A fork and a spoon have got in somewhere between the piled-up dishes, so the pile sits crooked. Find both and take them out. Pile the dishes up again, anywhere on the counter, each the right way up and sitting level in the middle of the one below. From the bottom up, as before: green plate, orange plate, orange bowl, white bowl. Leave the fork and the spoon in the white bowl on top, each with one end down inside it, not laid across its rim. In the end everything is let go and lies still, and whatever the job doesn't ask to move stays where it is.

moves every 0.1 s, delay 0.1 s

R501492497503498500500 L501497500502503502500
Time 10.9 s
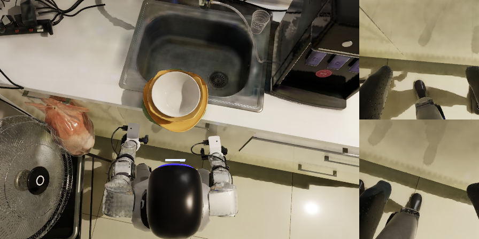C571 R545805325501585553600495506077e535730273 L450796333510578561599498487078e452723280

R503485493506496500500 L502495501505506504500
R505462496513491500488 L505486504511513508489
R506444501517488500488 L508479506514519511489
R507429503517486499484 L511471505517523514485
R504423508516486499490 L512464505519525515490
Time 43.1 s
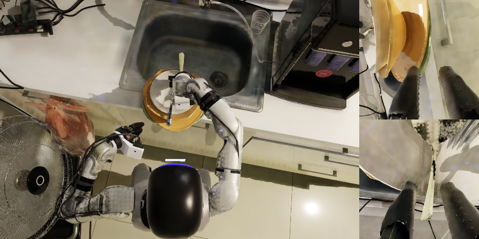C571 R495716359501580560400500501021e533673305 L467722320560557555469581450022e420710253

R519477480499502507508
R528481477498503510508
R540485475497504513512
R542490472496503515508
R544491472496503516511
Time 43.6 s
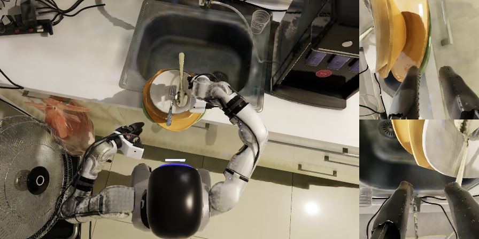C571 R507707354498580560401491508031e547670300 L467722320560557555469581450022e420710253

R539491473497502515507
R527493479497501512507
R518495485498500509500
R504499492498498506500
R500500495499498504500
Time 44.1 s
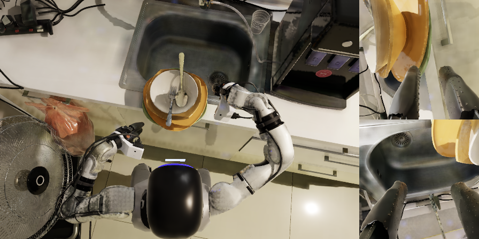C571 R526701345488581558405474516044e564670287 L467722320560557555469581450022e420710253

R495501498499498502500
R496501498
R496501499
R496501499
R497501499
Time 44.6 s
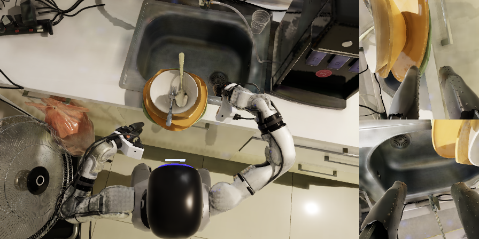C571 R527701344486581557405473515044e564670286 L467722320560557555469581450022e420710253

R498501499
hold
hold
hold
hold
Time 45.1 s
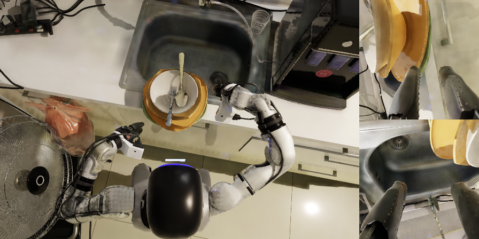C571 R526701344485581557405472515044e564670286 L467722320560557555469581450022e420710253

hold
hold
hold
hold
hold
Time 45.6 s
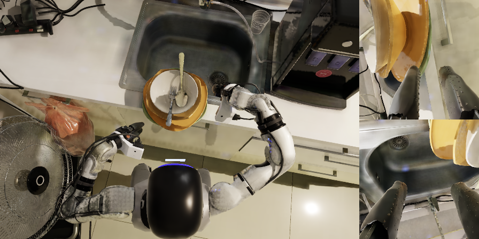C571 R526701344485581557405472515044e564670286 L467722320560557555469581450022e420710253

hold
hold
hold
hold
hold
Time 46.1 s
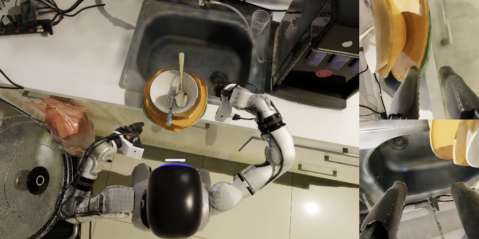C571 R526701344485581557405472515044e564670286 L467722320560557555469581450022e420710253

done
